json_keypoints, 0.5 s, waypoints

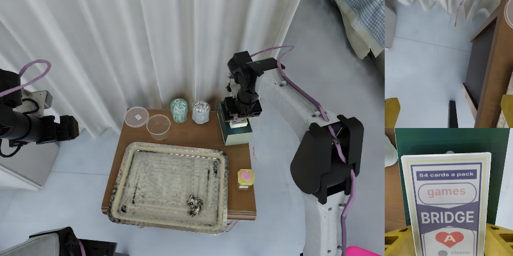R 442 -126 94, 16 5 -99, 26 -96 0, 55. L 270 386 195, 40 11 -91, 26 -97 0, 92. Camera 5 -13 697, 53 5 -85, 9 -100 0
{"right": {"points": [422.7, -131.3, 212.6, 432.1, -89.4, 94.5, 451.8, -161.7, 94.2]}, "left": {"points": [221.5, 372.5, 303.6, 284.6, 331.4, 194.6, 255.5, 439.7, 194.6]}}

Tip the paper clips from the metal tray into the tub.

{"right": {"points": [421.9, -130.9, 214.6, 427.8, -76.5, 96.8, 454.1, -172.8, 95.9]}, "left": {"points": [230.1, 383.7, 268.2, 260.3, 307.4, 167.4, 252.7, 403.4, 141.8]}}
